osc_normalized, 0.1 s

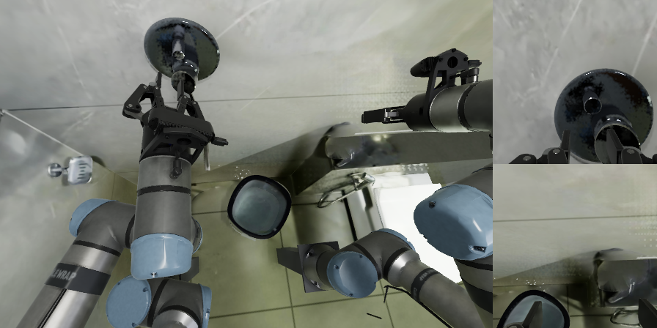R 379 -365 1028, 48 -2 -88, -2 -100 1, 88. L 411 126 1137, 100 2 -5, -1 -85 -53, 38. Camera 121 26 1457, 34 -9 -94, -9 -99 6

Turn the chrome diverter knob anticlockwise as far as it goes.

[0.000, 0.000, 0.000, 0.000, 0.000, 0.000, -1.00, 0.002, -0.006, 0.001, 0.000, -0.011, -0.005, 0.13]
